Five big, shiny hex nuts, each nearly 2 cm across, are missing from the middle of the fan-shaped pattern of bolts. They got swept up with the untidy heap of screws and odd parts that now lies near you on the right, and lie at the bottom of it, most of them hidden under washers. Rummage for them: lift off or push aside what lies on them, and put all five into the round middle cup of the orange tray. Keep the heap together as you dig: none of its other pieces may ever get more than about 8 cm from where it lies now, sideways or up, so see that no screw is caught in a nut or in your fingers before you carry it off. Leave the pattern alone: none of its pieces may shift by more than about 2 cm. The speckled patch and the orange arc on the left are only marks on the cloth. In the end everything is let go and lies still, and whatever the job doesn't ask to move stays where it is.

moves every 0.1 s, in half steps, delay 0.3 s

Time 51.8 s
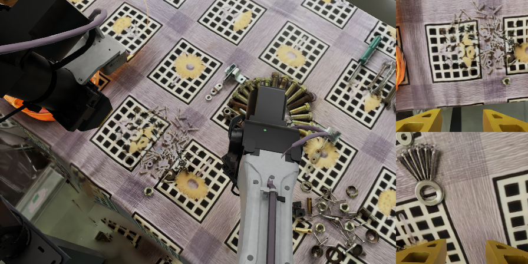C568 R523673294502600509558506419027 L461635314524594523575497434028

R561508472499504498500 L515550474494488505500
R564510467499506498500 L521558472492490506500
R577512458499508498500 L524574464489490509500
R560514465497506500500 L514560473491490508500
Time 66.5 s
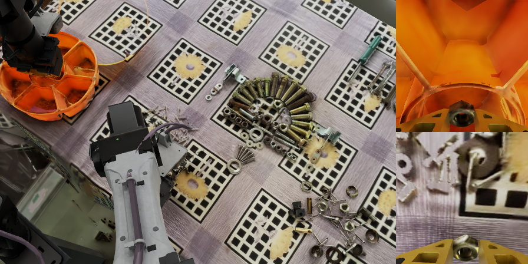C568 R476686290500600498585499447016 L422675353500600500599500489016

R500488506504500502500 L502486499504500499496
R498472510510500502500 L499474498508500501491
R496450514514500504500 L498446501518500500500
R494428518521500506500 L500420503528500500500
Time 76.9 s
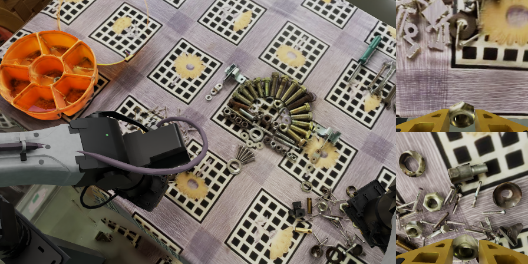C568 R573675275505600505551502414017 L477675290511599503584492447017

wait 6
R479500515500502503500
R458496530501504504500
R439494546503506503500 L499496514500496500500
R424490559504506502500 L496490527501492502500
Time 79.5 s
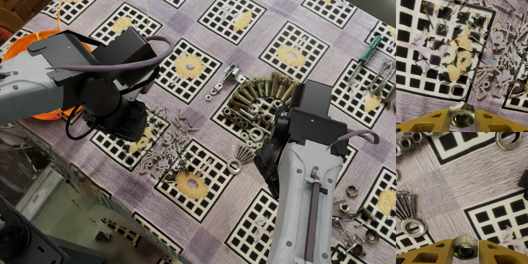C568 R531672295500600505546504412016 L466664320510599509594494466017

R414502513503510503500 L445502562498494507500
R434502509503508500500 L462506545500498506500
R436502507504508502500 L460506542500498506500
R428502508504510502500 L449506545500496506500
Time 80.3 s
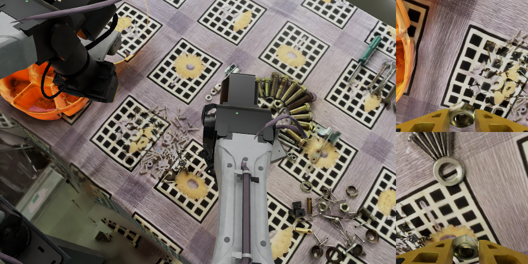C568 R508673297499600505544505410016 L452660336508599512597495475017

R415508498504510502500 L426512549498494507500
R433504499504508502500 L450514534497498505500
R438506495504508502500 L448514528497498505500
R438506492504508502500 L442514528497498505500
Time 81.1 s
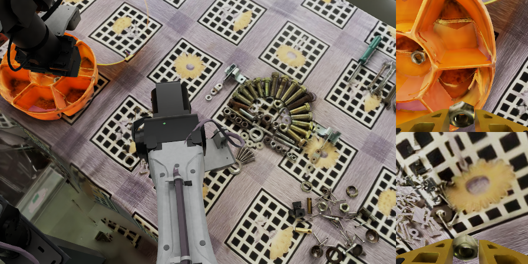C568 R487675295498600505541506409016 L434660347504599514599498484017

R471502496503506500500 L474514516497498503500
R468504496504504499500 L470514515
R471502496506504500500 L473514515497496503500
R475502498506504500500 L476514512
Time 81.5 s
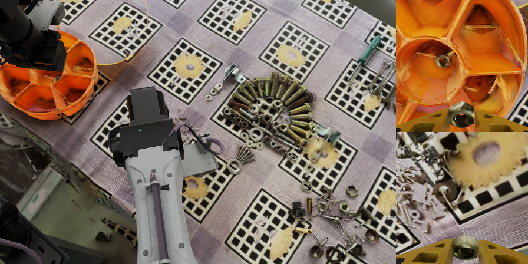C568 R482676294497600505538506408016 L428660349503599514599499486017

R477500498 L479514512
R477502498 L478514511498498501500
R476502497 L478514514
R482500500 L482514510
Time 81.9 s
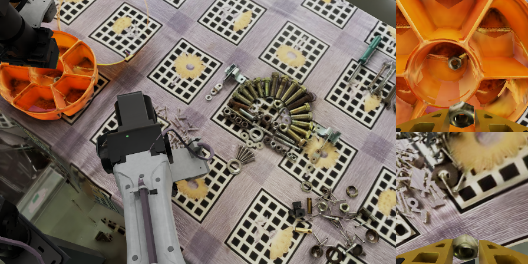C568 R478676293497600506537507408016 L425660350503599515599499488017

R486498502 L489516509
R491498502 L494516508
R493498504 L494516508
R493500504 L494516508
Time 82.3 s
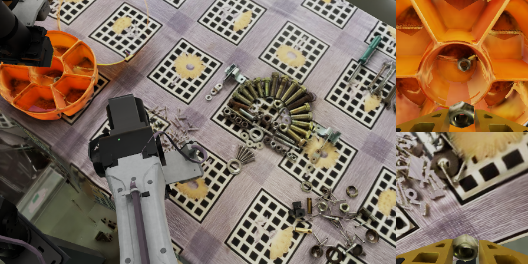C568 R476677292497600506537507407016 L423660351502599515599499489017

R493500504 L495516507
R496500501 L495512504
L497506503
hold
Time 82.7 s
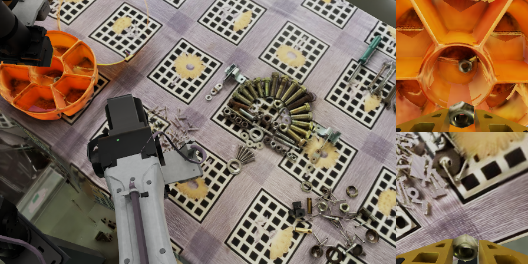C568 R475677293496600507537508407016 L422661352502599514599499489017

hold
hold
hold
hold
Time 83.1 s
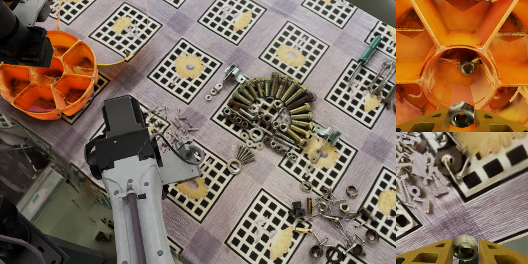C568 R475677293497600508537509407016 L422662352502599514599499489017

R500526494492500499500
R501552489483500496500
R504562486481500496500 L501526507493498501500
R504570483479500494500 L499550514488498502500
R504556486483500496500 L499566511483498501500
R504544489486500496500 L500566503483498501500
R502536490489500496514 L499546498486498502500
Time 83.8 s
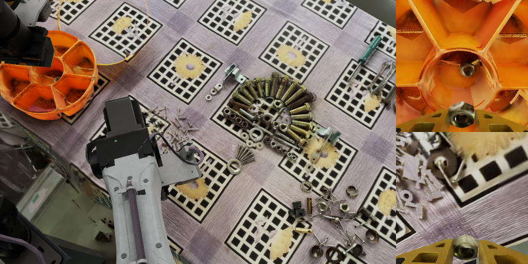C568 R475681292498600504537504407016 L422665354502599512599499489017

R501534492490500498508 L500532494488500502500
R500516497494500500500 L500518494493500501500
R500500500498500501500 L500508494
R498478504505500503500 L500502497498498501514
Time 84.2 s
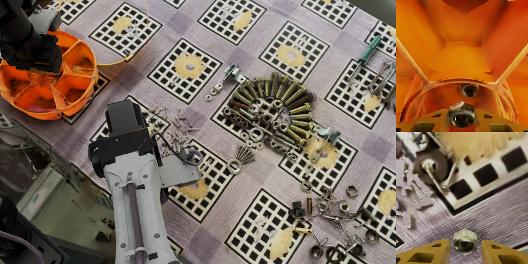C568 R475683291499600502537502407027 L422675354501600503599499489017

R496456511512500505500
R513456515510484502500 L502486499504500499496
R531470518507468499500 L500474497508500501490
R556486523499456496500 L500448500517500499500
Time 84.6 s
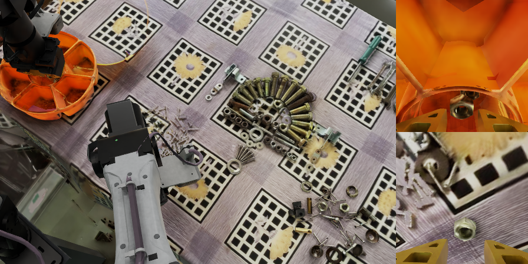C568 R475680292498600504537505407025 L422675354501600502599499489029

R580486529498450494500 L500422503527500498500
R564486530500458497500 L501428502524500498500
R566492528499454496500 L498436486517498499509
R570496524498450494500 L497444471510498499509
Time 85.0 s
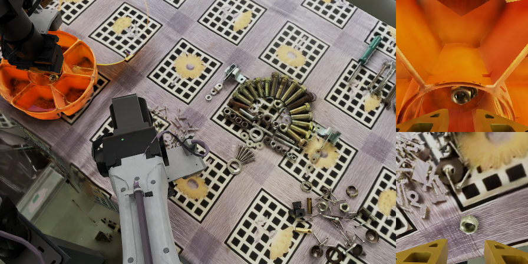C568 R481676294498600507550507414025 L422670355502600508599499489019

R559498523497460497500 L497454471507500499505
R568502521496456495500 L522466473506512500500
R574506516493452495500 L545486473501526502500
R564510517495460497500 L543494474498524501500
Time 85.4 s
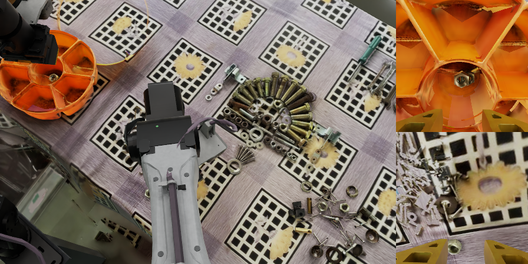C568 R492673297499600509566508425025 L422661354503599516599499489028

R561512514495462497500 L557494465498528501500
R557512509493460495500 L568494456498526501500
R564512511493458495500 L582494449498530501500
R553514510493468498500 L558498454497522500500
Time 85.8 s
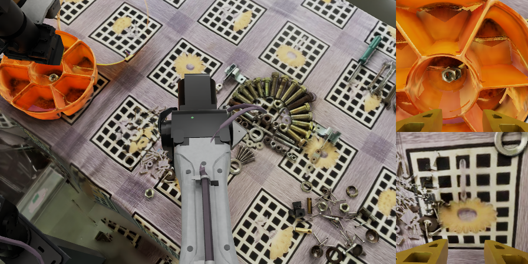C568 R501672299500600509578506438025 L428660353504599517598500479028

R553516507493468498500 L551500452497520500500
R558516506493464498500 L557504444496522501500
R568514506495462497500 L572502434496526501500
R552514506493470498500 L550502447497518500500
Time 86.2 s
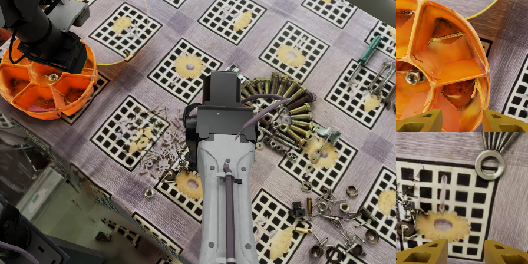C568 R509671299501600508587504451025 L439660349506598516594500466028

R552516503493468498500 L542506444498516501500
R557516502493464498500 L546510437498518501500
R571518500493462498500 L561512430498522501500
R575518499495460497500 L562514427498524501500
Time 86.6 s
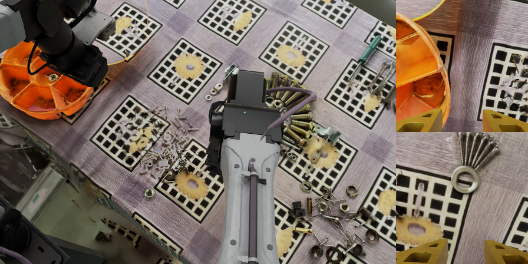C568 R517671299502600508593501464025 L449660342508599514588500453028

R573520496495458497500 L555516425498524501500
R571520495493456498500 L550518423498522501500
R573522493493456498500 L546518422500522500500
R574522492495456497500 L542520420500522500500
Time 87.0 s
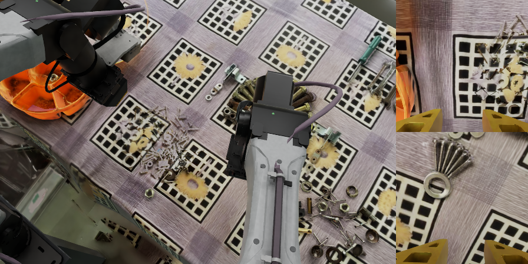C568 R527671297503600507598499479025 L460663332510599512579499439028

R573522491496456498500 L537522419498522501500
R572522489496456498500 L533524418498524501500
R572526489496456498500 L528526416500524503500
R571528488496456498500 L524526414500524503500
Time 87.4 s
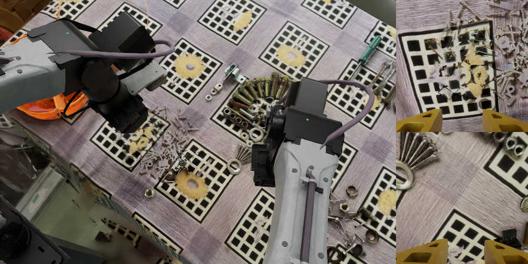C568 R538672295504600507600496497025 L470666321512599510569499427028

R571528485494456500500 L520526415500522500500
R570530480494456500500 L516528416500522500500
R565528481494458500500 L509526421500520503500
R549526490496466501500 L502518441500514503500
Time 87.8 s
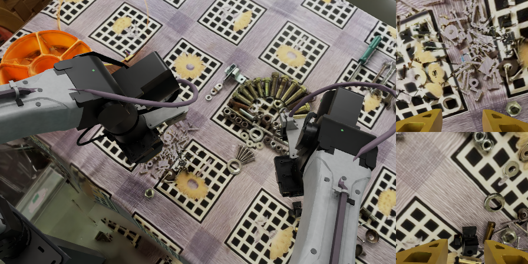C568 R548672292505600507599494516025 L477671309513599507556499417028

R540526492496466501500 L496518451500512503500
R536526493498468501500 L492518457501514502500
R538524492498470501500 L491518455500516503500
R532526489497474503500 L491514461500514503500
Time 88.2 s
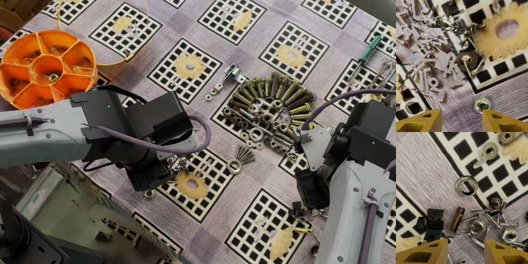C568 R556673289506600507594492532025 L480674299514599505546499411028

R525526489495476504500 L492510465501514502500
R516526491495482507500 L488508473500510500500
R510532494494490508500 L485512482500506503500
R506538495494494508500 L483514486500504506500
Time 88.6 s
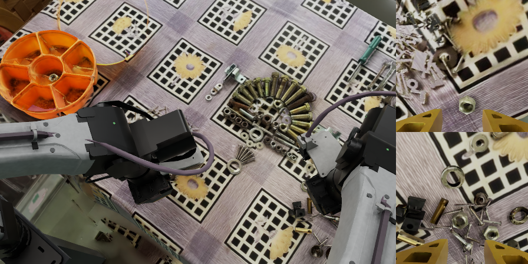C568 R561673288508599509590489543025 L481676294514599504539499408028

R505544496492496509500 L483518486498504507500
R505546493491498511500 L481524484498504510500
R505546493491498511500 L480526486496504511500
R506538495494498508500 L480524486496504511500
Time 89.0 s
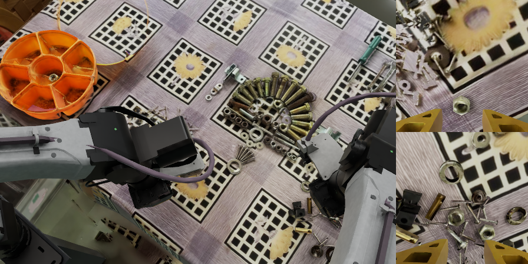C568 R561674287507599508588490547024 L481677293513599504538499408028

R505530496496498508500 L483518486498504507500
R505526496496498508500 L484514487498504507500
R505526496496498508500 L483514486498504507500
R505526496496498508500 L484514487498504507500
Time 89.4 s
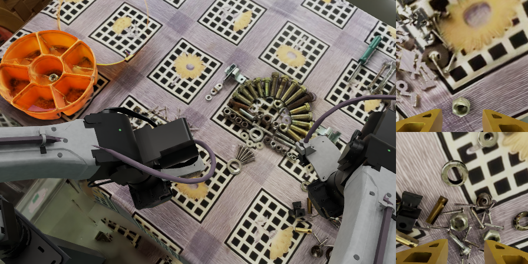C568 R561677287506600506588492547024 L480678293511599503538499408028

R505526496496500508500 L485512489500502506500
R504524499496500508500 L489508493
R501514502 L493504495
R502500506 L497500500
R502492506
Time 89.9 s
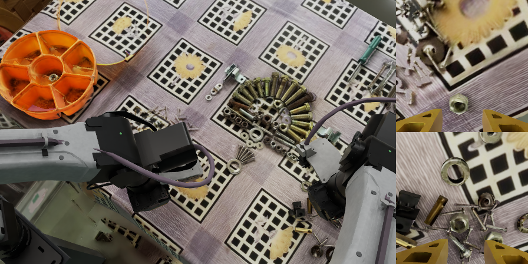C568 R561680286504600504588495547024 L478680291509600502537499407028

R501492504
R500498500
hold
hold
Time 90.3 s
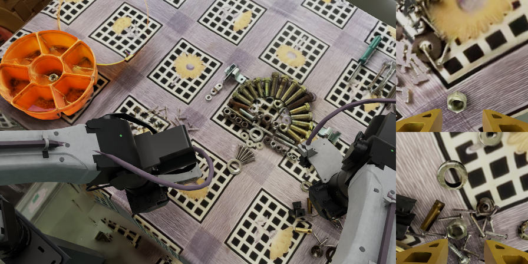C568 R562680287503600505588495548024 L478680291508600502536499407028

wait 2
R498512494496498501500 L497508503497500503500
R498524491493496504500 L495518504497498505500
R497530487491496505500 L494524505496498508500
R498528488493496504500 L494524505496498508500
R498520491494498502500 L494522505496498508500
R496518493494498502500 L495520504495500507500
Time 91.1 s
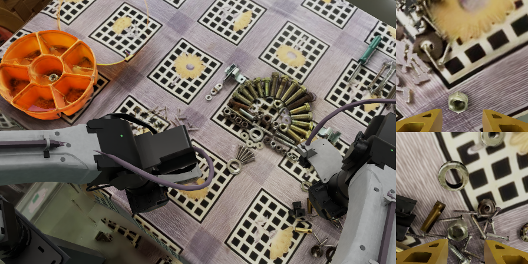C568 R562682286501600503587497549024 L478681291506600502536500407028

R495520491494498502500 L494522505496498508500
R496522493494498502500 L493522504496498508500
R496516493 L495518504497498505500
R496516493 L497514505
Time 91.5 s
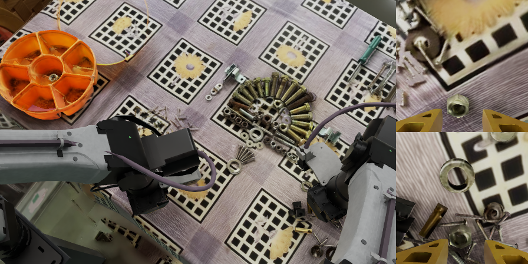C568 R561684286500600501587499549024 L477684291502600501536500407028

R496516493496500501500 L495514504498500504500
R495516491 L497514505
R495514491 L498512504
R495512491 L500510506
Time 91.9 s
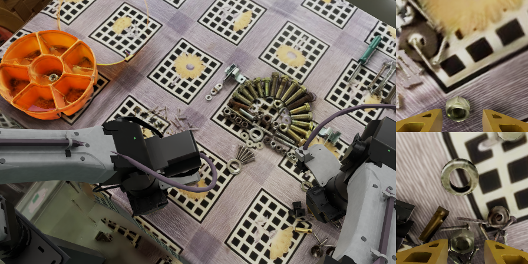C568 R561685286500600500587500549024 L476686291500600500536500407028

R496512493 L500508506
R496512493 L500508506
R496512493 L500508506
R496508493 L500506506
R496508493 L500502503
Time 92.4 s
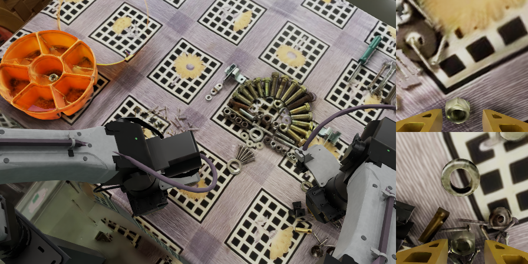C568 R561686285499600500587501549024 L476686291499600500536500407028

R496506493
R498504494
hold
hold
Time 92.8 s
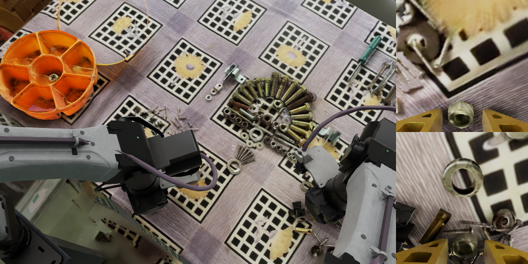C568 R561687285499600498587502549024 L476687291499600500537500407028

hold
R500500500498500501486 L500500500499498498483
R498500501500500500486 L500500500499498498483
R500500503500500500493 L500500500499500498492
